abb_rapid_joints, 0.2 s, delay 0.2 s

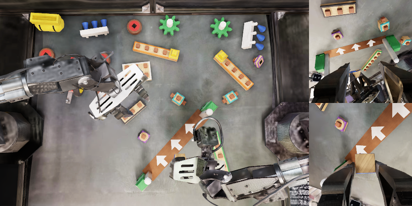R joints 21 0 27 -22 45 128, -85 -80 113, 13 39 -91, -2 -92 -40, 31. L joints 18 1 11 -18 58 -106, 69 39 193, -16 -41 -90, 66 -72 22, 51. Camera -6 -8 861, 12 1 -99, 0 -100 -1
T_ROB_R: MoveAbsJ [21.2,-0.1,27.2,-22.0,45.4,128.3], vmax, fine, tool0;
T_ROB_R: g_MoveTo 30.7;
T_ROB_L: MoveAbsJ [18.3,0.5,10.6,-17.7,58.4,-106.5], vmax, fine, tool0;
T_ROB_L: g_MoveTo 51.0;

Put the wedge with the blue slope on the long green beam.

T_ROB_R: MoveAbsJ [25.0,-6.4,29.7,-36.6,45.6,124.9], vmax, fine, tool0;
T_ROB_R: g_MoveTo 0.0;
T_ROB_L: MoveAbsJ [14.7,-3.2,13.4,-28.2,51.0,-90.2], vmax, fine, tool0;
T_ROB_L: g_MoveTo 51.7;
